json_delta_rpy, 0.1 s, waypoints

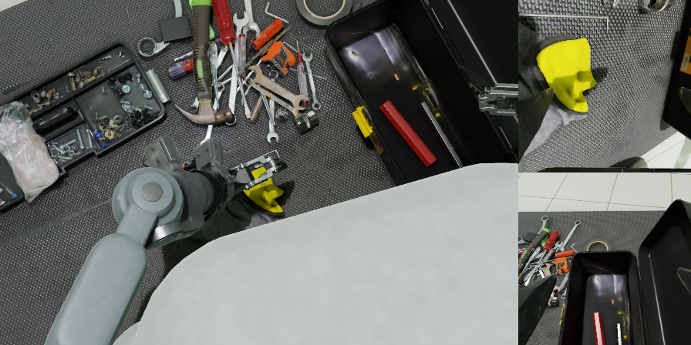R 293 -342 375, 77 19 -60, 23 -97 0, 101. L 249 -21 81, 7 -58 -81, 17 -79 59, 101. Camera 98 32 1186, 15 -4 -99, -27 -96 0

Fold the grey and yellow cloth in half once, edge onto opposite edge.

{"left": {"position": {"x": 0.9, "y": 2.0, "z": -1.0}, "rotation": {"roll": 0.4, "pitch": 0.0, "yaw": -0.3}}}
